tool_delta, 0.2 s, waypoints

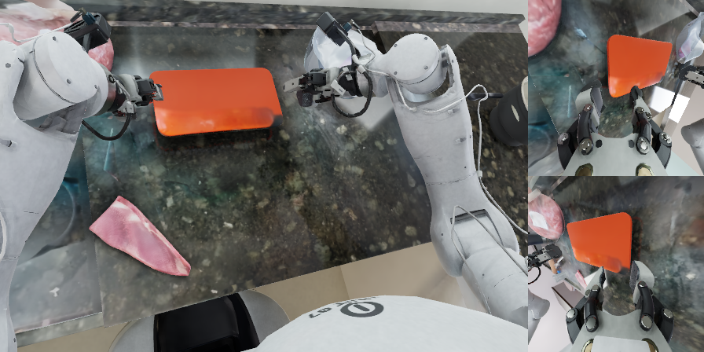R 258 607 420, -60 78 19, 80 56 20, 46. L -29 611 350, 43 79 44, 80 -55 21, 46. Camera 710, 29 90 33, 95 -30 0

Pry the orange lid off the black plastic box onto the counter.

R501500509500497500499 L500500507499498501499
